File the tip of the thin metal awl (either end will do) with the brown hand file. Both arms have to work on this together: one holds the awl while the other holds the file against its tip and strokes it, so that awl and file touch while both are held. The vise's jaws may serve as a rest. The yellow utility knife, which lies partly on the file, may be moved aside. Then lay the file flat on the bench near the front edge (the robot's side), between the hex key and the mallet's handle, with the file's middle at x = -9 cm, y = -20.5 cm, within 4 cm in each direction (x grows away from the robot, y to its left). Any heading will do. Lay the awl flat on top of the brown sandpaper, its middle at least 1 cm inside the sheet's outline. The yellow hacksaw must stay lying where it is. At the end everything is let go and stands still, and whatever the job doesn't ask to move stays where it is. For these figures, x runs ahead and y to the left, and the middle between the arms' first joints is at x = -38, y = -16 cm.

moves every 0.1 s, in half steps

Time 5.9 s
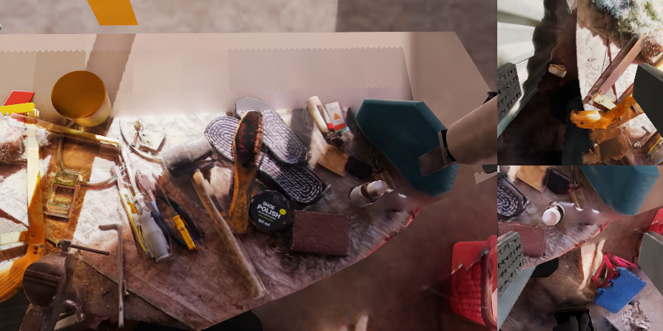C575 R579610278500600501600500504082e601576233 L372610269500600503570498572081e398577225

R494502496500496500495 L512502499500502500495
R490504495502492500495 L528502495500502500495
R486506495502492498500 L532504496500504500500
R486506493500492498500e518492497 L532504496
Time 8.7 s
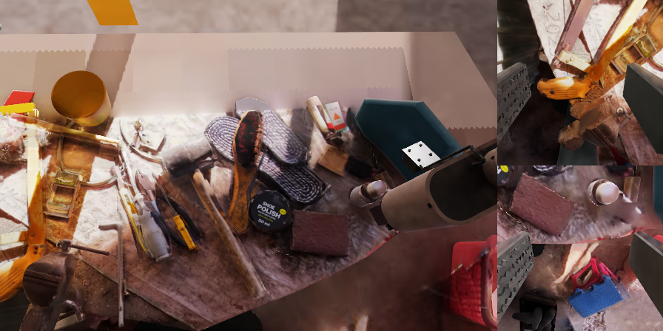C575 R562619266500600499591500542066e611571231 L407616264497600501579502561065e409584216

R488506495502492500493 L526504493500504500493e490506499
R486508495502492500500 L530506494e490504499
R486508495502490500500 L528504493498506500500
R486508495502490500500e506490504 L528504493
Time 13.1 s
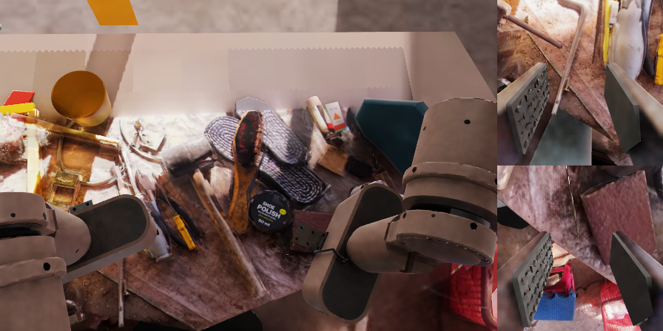C575 R538641249500600498546501589040e606568236 L461638251492600498591509541039e411580221

R496506500502494500493 L510508493498502500493
R494508500502494500493 L510512491498504500493
R492508498502494500500 L510512491
R492508498502494500500 L508510490
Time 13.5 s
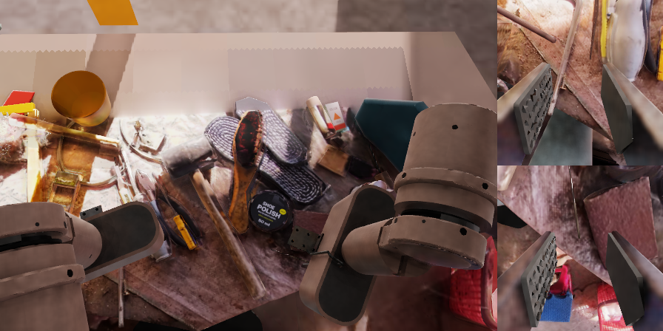C575 R537643249500600499543501590034e605567236 L463640249491600497592509539034e412580220

R492508500502494500500 L508510492500502502500
R492506500500494500500e498490508 L508508492
R494506500e500488508 L508506492
R496504502502496500500 L506506494e511508487
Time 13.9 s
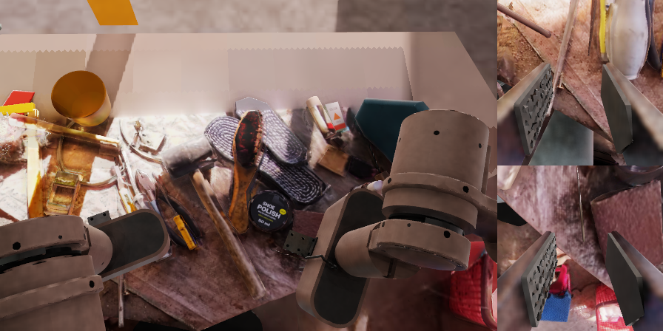C575 R536644248500600498541502591034e605567237 L464643248490600498592510538034e413581219

R496504502502494500500 L506506494498502500500e511508487
R496504500 L508504492
R496504500 L506502494
R496504502502496502500 L504502496
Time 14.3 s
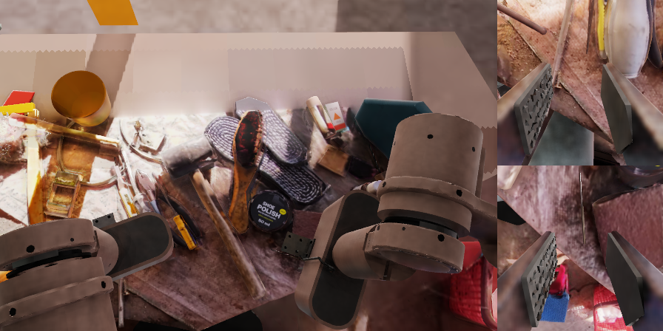C575 R536645248500600498538501592034e604567237 L465644247490599497592510538034e414581218

R496502502e502488508 L504502496
R496502502e499486510 L504502496500502500500
R498502502 L504502494
R498502502502496500500 L504502496
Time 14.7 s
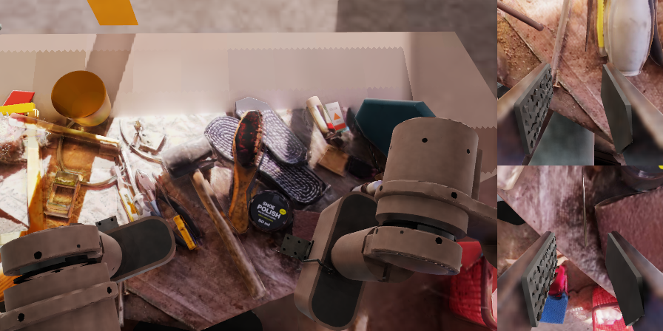C575 R535646247500600498537502593034e604565238 L465646247490599497592510537034e414582217

R496502502 L504500496
R496502502 L504500496
R496502500 L504500496
L504500496
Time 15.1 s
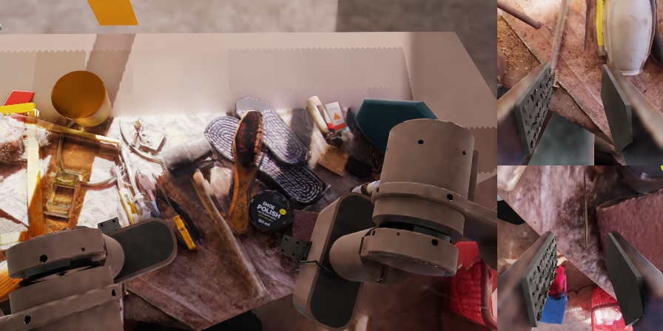C575 R535646247500600498536501593034e604565238 L465646246490599497592510537034e414582217

R498502502502496500500e498488508 L504500496
R498502502e497486510 L504500498
R498500504 L504500498498502500500
R496502502 L504500496
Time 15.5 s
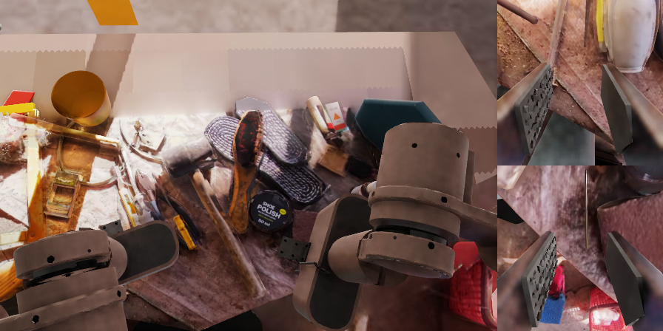C575 R535647247500600499535501594034e604564239 L466648245490599496593511536034e414582217

R496502502 L504500496
hold
L502498498
L502496498
L502496498
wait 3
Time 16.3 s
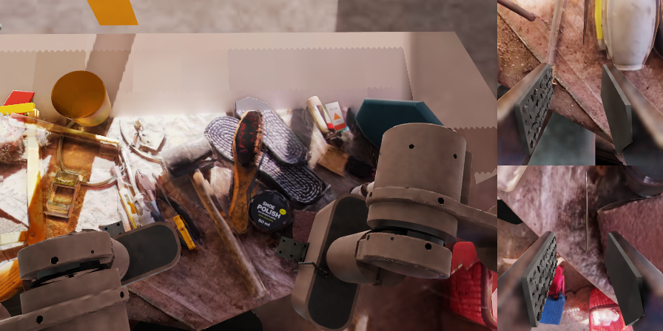C575 R534647247500600499535501594034e604564239 L466648245490599496593511536034e415582217

R506510500500498500487 L500510498500502500488
R510520499500498500487 L500520496500502500488
R512522499500498500495 L500524496500502500494
R510518499 L500522496e505514482
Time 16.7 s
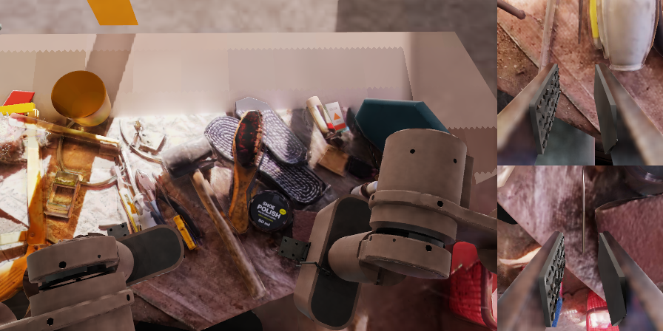C575 R536650248499600500533500594022e605565238 L467651245490599497593510534023e415583216

R510516501 L500518496500502500500e505514480
R506512500 L502512494
R506510500500500498488 L500512496500502500488
R504512500500498500488 L500514498500502500488
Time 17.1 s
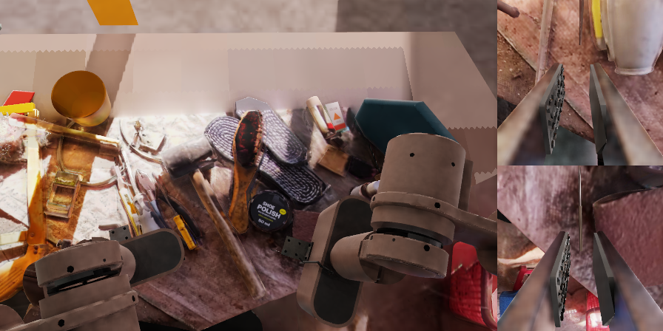C575 R537653248500600500533500594014e606565237 L467654244490599497594510533015e415584214

R504514500500498500495 L500514498500502500494
R504512500e502494504 L500512498
R504510498e502492504 L500510498
R506510498 L500510500
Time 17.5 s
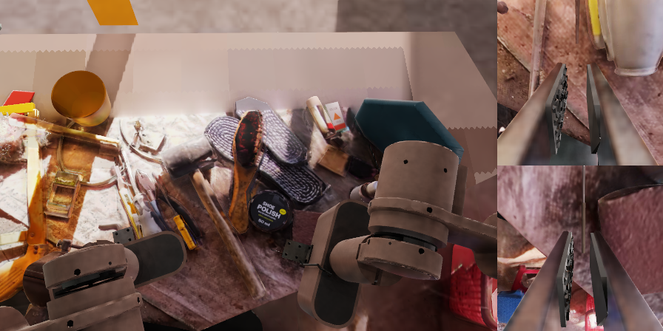C575 R538656247500600500532500595011e607565237 L467656244490599497594510533013e415585213

R504508502 L500510500
R502508500 L498510498e503508488
R502506500 L498508498e505508488
R502506500 L500506498
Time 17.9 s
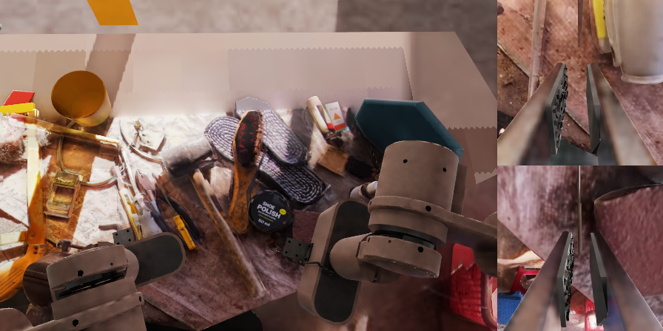C575 R538657248500600500533500595011e607565237 L466658244490599497594511532012e415586212

R502506500 L502506498500502500500
R502506500 L502506498
R502504500
R502504500 L500504500
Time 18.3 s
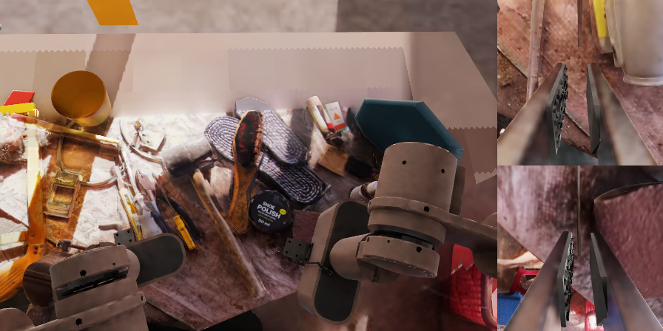C575 R538658248500600500533500595011e607566236 L466659244490599497594511532012e415586212

R502504500 L500504500
R500504500 L500504500
R500506500 L500506500
R500506500 L500506500
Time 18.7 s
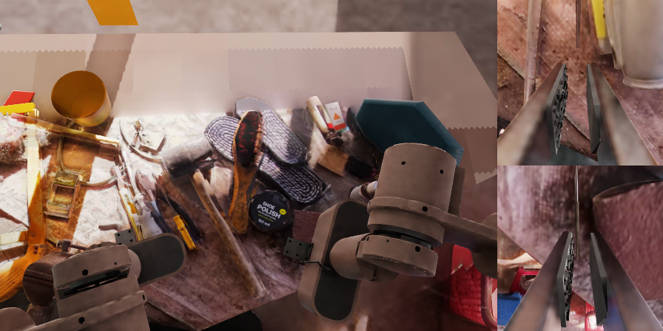C575 R539659248500600500533500594011e607566236 L467660244490599497594511532012e415586212

R500504498e500492506 L500506500
R500504500e500492506 L500506500
R502504500 L500504500
R500504500 L500504498
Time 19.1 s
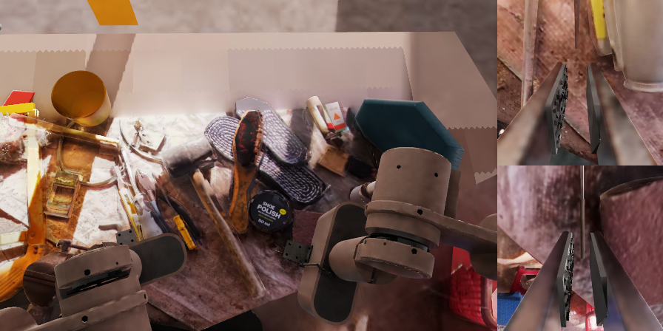C575 R539660247500600499533501595011e607566236 L467660244490599497594511532012e415586212

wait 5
L498502500
L496502502
L496502502
L496504500e503508488
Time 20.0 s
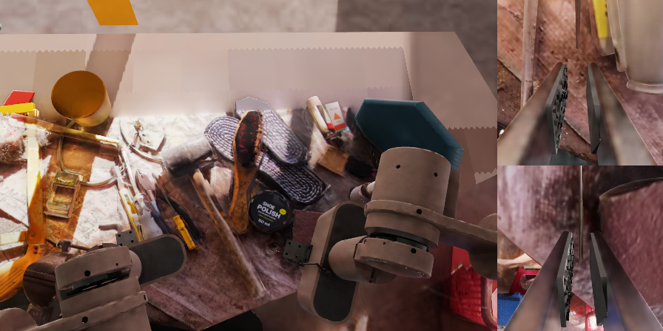C575 R539660247500600500533500595011e607566236 L466661244490599497594511531012e415586211

L498504500e505508486
L498504498
L500504500
L498506500
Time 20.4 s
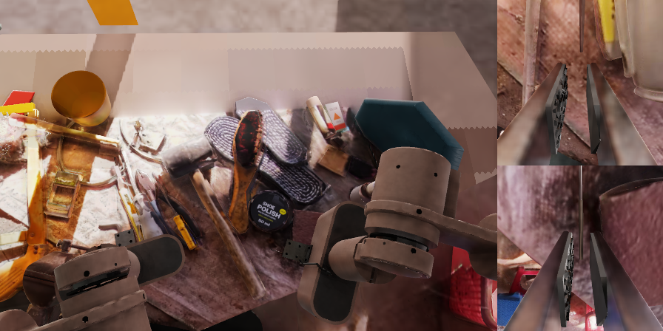C575 R539660247500600500533500595011e607566236 L466662244490599497594511531012e415587210

hold
L500504500
L500504500
L500500500
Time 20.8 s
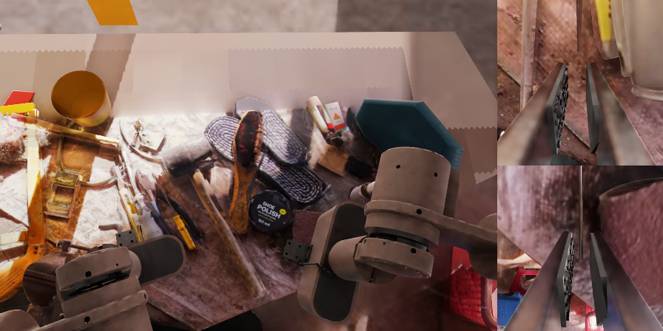C575 R539660247500600500533500595011e607566236 L466662244490599497594511531012e415587210

L500500500
hold
hold
L500498500
L500494500
L500496502
L498498504
L498500504
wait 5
R500502500
R500504500
R500506500
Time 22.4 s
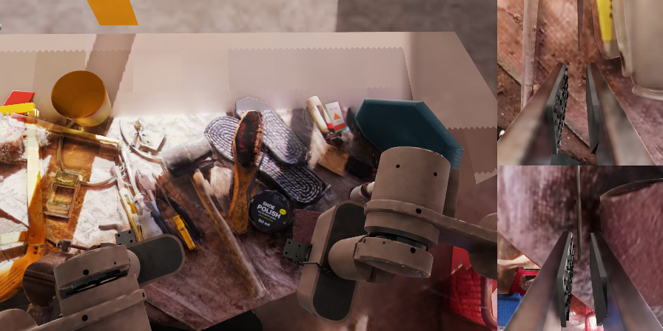C575 R539660248500600500533500594011e607566236 L466662244490599497594510531012e415587210

R500506500
R500504498
R500504498
R500504500
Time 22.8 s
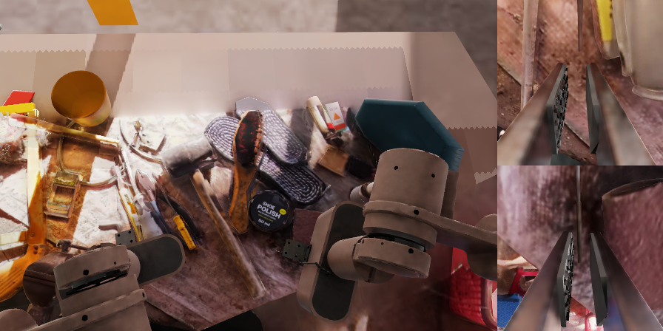C575 R539661248500600500533500594011e607566236 L466662244490599497594510531012e415587210

R500506500
R500506500
R500506498
R500504500
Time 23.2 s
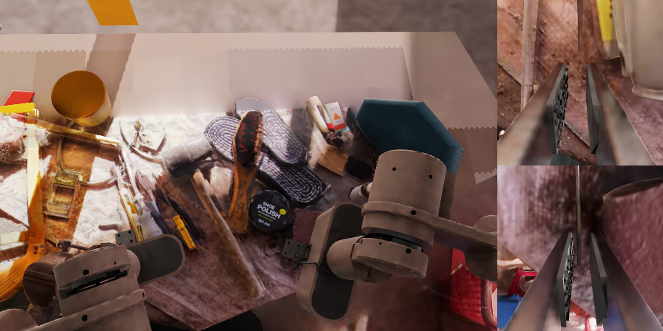C575 R539662248500600500533500594011e607567236 L466662244490599497594510531012e415587210

R500504500
R500504500
R500504498
R500506500
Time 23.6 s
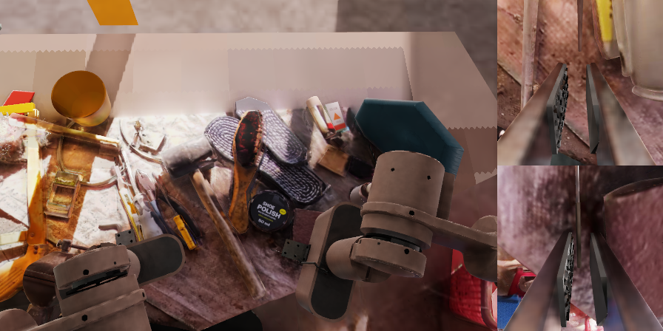C575 R539663247500600500533500595010e607567236 L466662244490599497594510531012e415587210

R500506500
R500500500
R500500500
R500500500
R500498500
R502498498
hold
R500498500 L498500506
L495500510
L496500508
